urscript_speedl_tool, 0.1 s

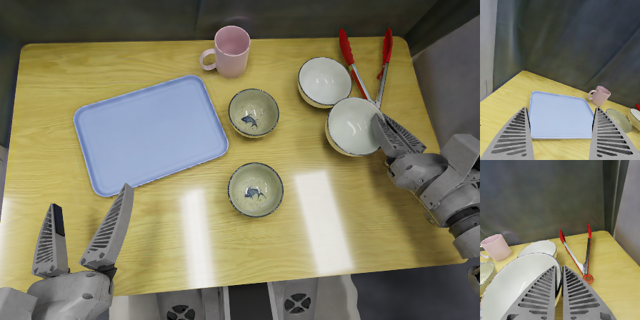R 334 539 254, -19 45 87, 97 21 10, 10. L -198 460 67, -6 37 93, 93 -32 19, 119. Camera 640, 7 96 29, 100 -7 0

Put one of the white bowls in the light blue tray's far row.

speedl(in_tool([-0.009, 0.016, 0.005, 0.00, 0.00, 0.00]), a=5) # right
rq_move(255) # right
speedl(in_tool([0.000, 0.000, 0.000, 0.00, 0.00, 0.00]), a=5) # left
rq_move(2) # left
